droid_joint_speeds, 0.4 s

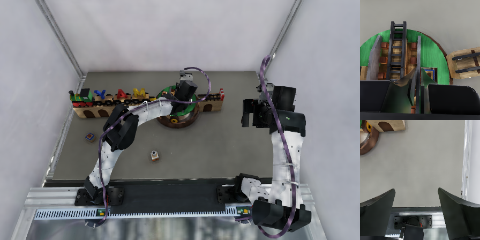R joints -13 55 72 -65 -8 -9, 229 -337 261, 68 0 -73, 0 -100 0, 84. L joints -46 130 105 -13 -31 -23, 473 -76 111, 85 -14 -51, -15 -99 2, 7. Camera -184 -23 902, 54 -2 -84, -2 -100 2

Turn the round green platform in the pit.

[0.00, 0.00, 0.00, 0.00, 0.00, 0.00, 0.00, 0.05, -0.13, -0.26, 0.32, 0.40, 0.32, 1.00]
